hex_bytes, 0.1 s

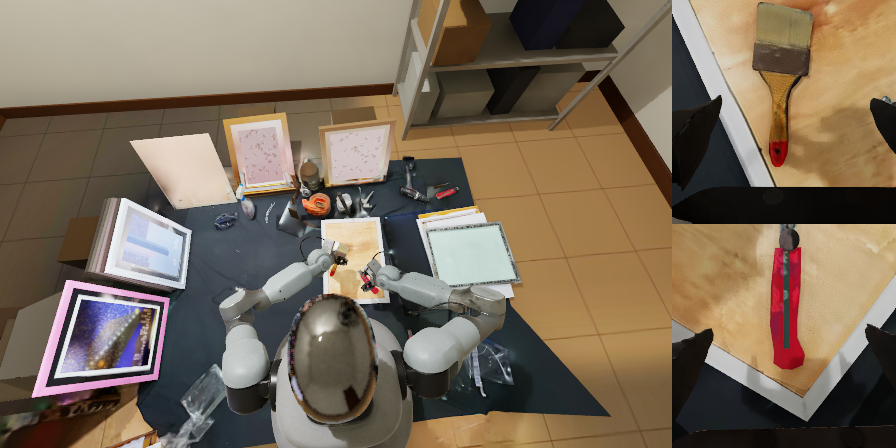R 155 1401 293, -13 98 17, 80 0 61, 92. L -18 1375 409, 21 92 33, 93 -9 -35, 92. Camera 1523, -1 92 39, 100 1 0

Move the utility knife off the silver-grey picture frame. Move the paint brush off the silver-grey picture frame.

7F580585980080080060C7DA7FC86B7F57F07FD5FA
